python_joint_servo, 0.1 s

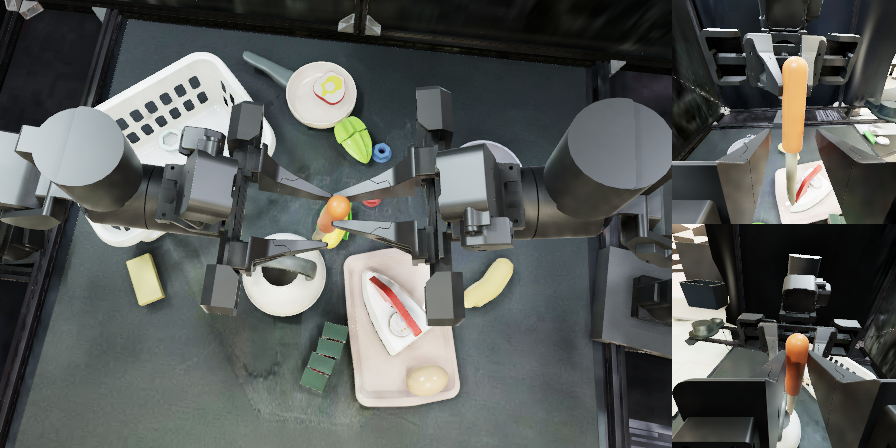R joints 5 81 61 9 -8 -6, -1 -10 339, -9 98 -18, 99 11 8, 16. L joints -8 79 57 14 0 3, 1 16 299, 0 -99 -15, -100 0 -5, 41. Camera -115 -6 712, 27 1 -96, 10 -100 2
right.servo_j([0.093, 1.409, 1.073, 0.152, -0.144, -0.103])
right.gripper.move(0.016)
left.servo_j([-0.148, 1.384, 0.988, 0.245, -0.006, 0.055])
left.gripper.move(0.041)

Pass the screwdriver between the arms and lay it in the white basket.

right.gripper.move(0.000)
left.servo_j([-0.148, 1.410, 1.003, 0.261, -0.007, 0.054])
